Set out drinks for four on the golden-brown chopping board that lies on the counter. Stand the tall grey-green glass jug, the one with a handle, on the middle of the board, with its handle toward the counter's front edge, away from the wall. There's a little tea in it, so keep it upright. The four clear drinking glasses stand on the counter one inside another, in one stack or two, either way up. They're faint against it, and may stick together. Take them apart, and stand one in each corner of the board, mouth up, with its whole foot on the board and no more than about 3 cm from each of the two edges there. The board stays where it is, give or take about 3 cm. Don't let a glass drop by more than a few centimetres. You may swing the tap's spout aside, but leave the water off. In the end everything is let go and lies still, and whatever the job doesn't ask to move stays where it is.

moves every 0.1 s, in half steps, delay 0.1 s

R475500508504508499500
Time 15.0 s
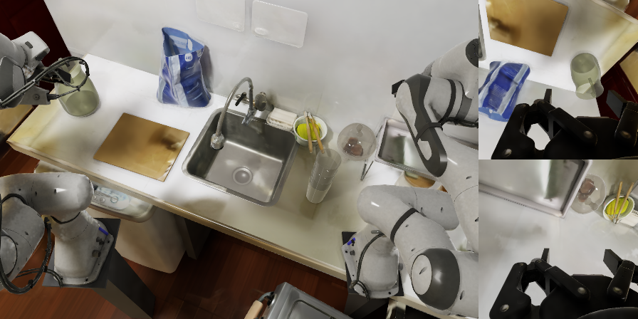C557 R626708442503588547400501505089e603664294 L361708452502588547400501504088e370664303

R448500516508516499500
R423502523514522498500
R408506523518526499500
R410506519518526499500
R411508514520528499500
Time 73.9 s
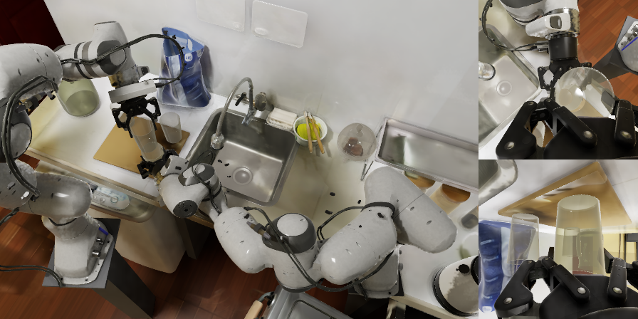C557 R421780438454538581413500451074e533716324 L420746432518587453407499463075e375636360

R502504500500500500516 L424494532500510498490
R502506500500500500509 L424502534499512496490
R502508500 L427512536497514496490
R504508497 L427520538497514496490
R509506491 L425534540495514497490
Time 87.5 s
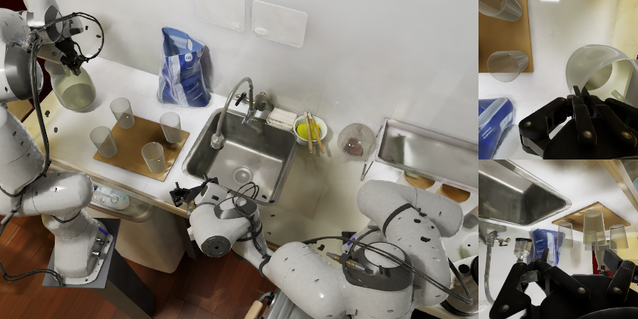C557 R461762401471550582406500466089e567684293 L350749504501600501407500538007e367641393

L495510505
L495506505
L497502507
L499500506
L499498506
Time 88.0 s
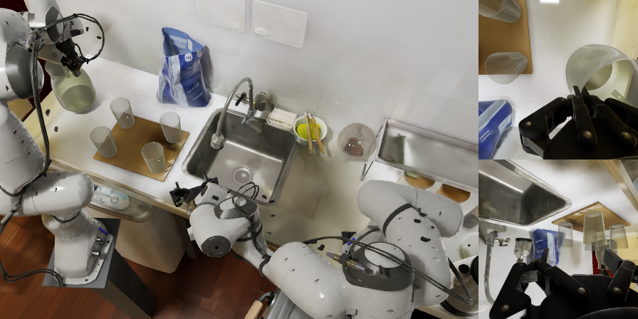C557 R461762401471550582406500466089e567684293 L350751504500600500407500538007e367642394

hold
hold
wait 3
L505492495500492500493
L511482492500484500492
L518470489500472498492
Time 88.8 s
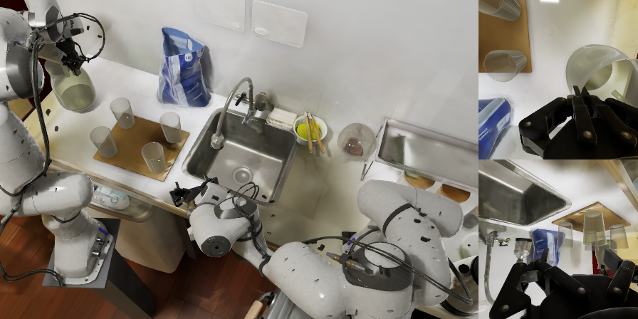C557 R461762401471550582406500466089e567684293 L350750505500600500406500534007e367641393

L523456482500464498493
L528444475500458498492
L531438469500454498493
L533436464500452498492
L534438462498452498493
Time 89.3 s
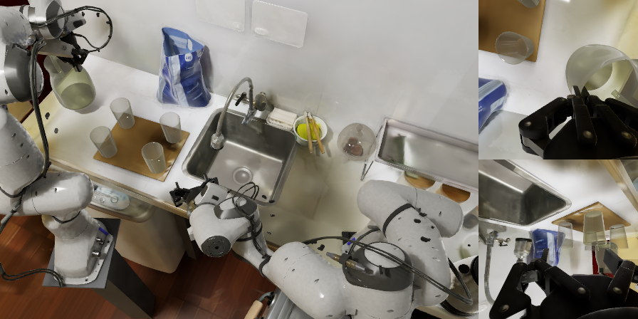C557 R461762401471550582406500466089e567684293 L354743504500600501400500508007e368640390

L534440462497452496493
L534444460497452496492
L536446462498452498493
L538446461500452498493
L540448461500452498493
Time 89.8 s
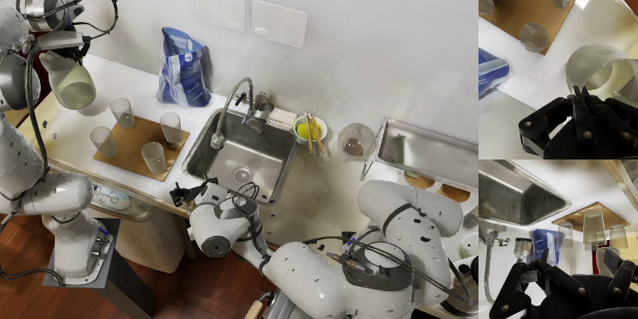C557 R461762401471550582406500466089e567684293 L360733501500600501403501477007e369638383

L540448459500452498493
L540450457497452496493
L539452455497452496493
L541456455497452496493
L544456457497452496493
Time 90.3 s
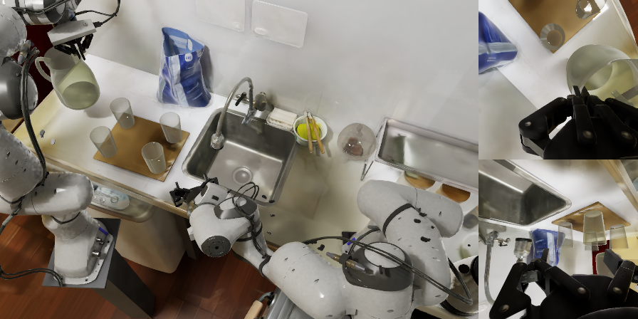C557 R461762401471550582406500466089e567684293 L366724497500600502415502447007e370637377

L547460454499454496493
L549462454499454496493
L551466451499452496493
L553470449497452496493
L556476446497452496493
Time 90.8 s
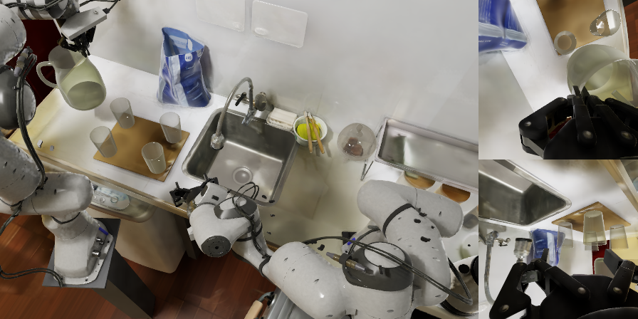C557 R461762401471550582406500466089e567684293 L373716493500600504436503424007e372636371

L556482446497452496493
L558488444499452496493
L558492444499452496493
L560500442499452496493
L560504442497452494493
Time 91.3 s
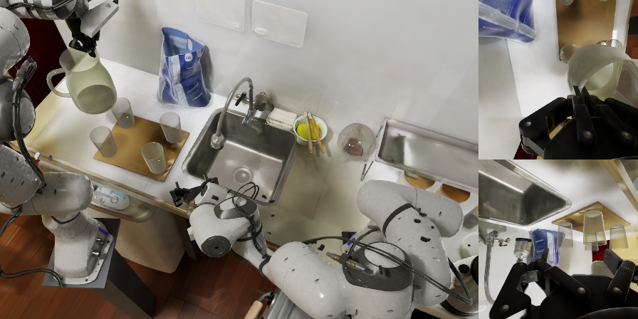C557 R461762401471550582406500466089e567684293 L382713488498600505463504407007e373636365

L560512442497452494493
L560516444497452494493
L558522446499452494493
L558524446499452494493
L542520457499466492493
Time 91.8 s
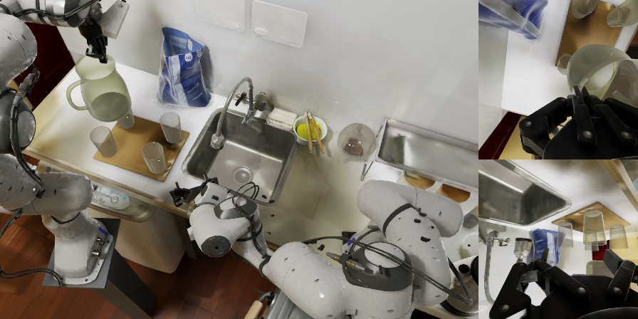C557 R461762401471550582406500466089e567684293 L392714481496600504493504400007e375636360

L536520462501468492493
L533520468501470494493
L534522470501470494493
L528518475501478494493
L524518476501482494493
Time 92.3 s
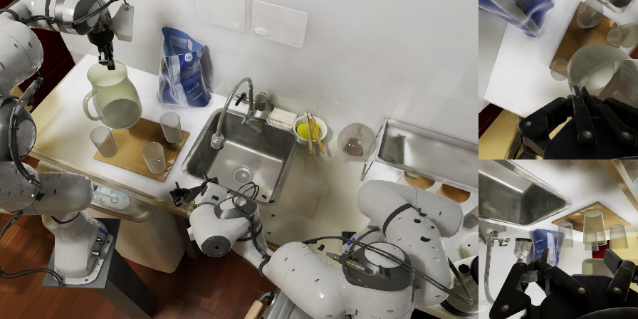C557 R461762401471550582406500466089e567684293 L398717477496600504512504401006e376636358

L521516478501482494493
L521516478501482494493
L523516478501482494493
L523516476501482494493
L521516476501484492493
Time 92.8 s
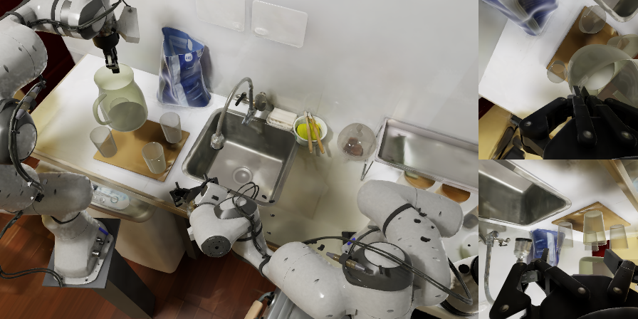C557 R461762401471550582406500466089e567684293 L401719476495600504522505403006e377636357

L515512479501488492493
L510510484501492494493
L506508487501496494493
L506506487501498494493
L506506487501498494493
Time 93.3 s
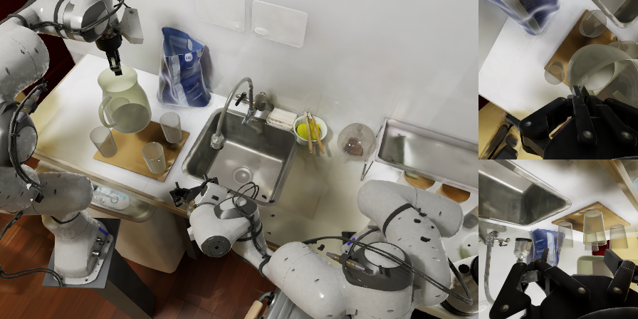C557 R461762401471550582406500466089e567684293 L402719475495600504526505404006e377637355

L506508487501498494493
L504506489
L503504491
L499502496
hold
